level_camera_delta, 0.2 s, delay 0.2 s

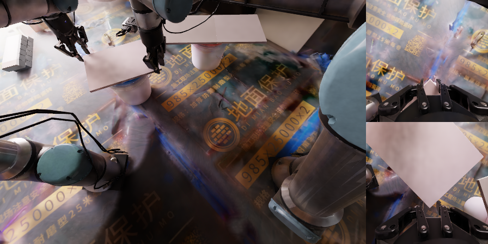R -107 436 458, 1 100 -1, 35 1 94, 41. L -440 434 531, -1 100 1, 35 0 93, 41. Camera 651, -2 90 43, 100 2 0

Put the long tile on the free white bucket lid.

R495502501501501502499 L501506500500500499499
